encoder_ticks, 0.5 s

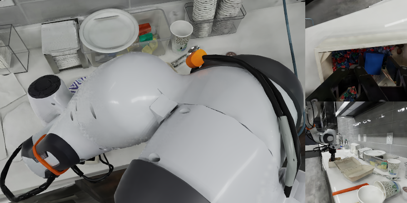R joints 5 10 21 -138 1 150 56, 445 235 25, -2 9 -100, 52 85 7, 42. Camera 86 132 802, 45 -22 -86, -45 -89 0
2106,2164,2284,475,2063,3750,2682,42

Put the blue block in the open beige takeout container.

2112,2155,2279,467,2062,3751,2681,0
